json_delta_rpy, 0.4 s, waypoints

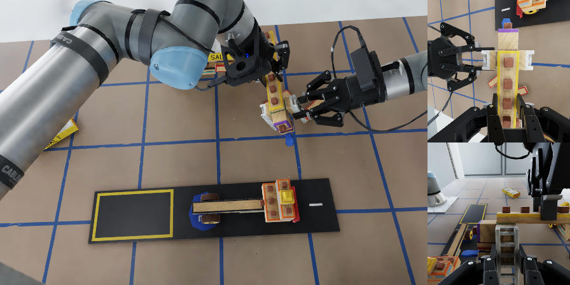R 521 -201 234, -2 89 -45, 100 2 0, 32. L 584 -144 269, 0 -49 -87, -1 87 -49, 32. Camera 197 -27 807, 40 4 -92, -3 -100 -6

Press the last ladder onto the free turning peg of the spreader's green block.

{"right": {"position": {"x": -0.4, "y": -0.7, "z": 0.8}, "rotation": {"roll": -0.6, "pitch": 0.5, "yaw": -0.2}, "grip": 0.54}, "left": {"position": {"x": -0.7, "y": -0.9, "z": 0.3}, "rotation": {"roll": -0.2, "pitch": -0.3, "yaw": -0.2}, "grip": 0.00}}
